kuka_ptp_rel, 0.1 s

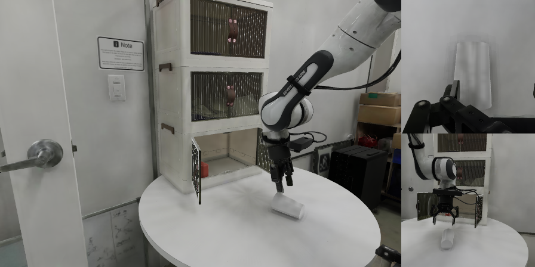R joints -40 37 26 -111 -26 126 -16, 516 -163 101, -28 -4 -96, -29 95 5, 87. Camera 46 500 486, 82 -53 -23, -54 -84 0

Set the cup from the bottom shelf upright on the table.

PTP_REL {A1 1.59, A2 1.82, A3 -0.66, A4 3.25, A5 0.05, A6 -3.33, A7 0.08}
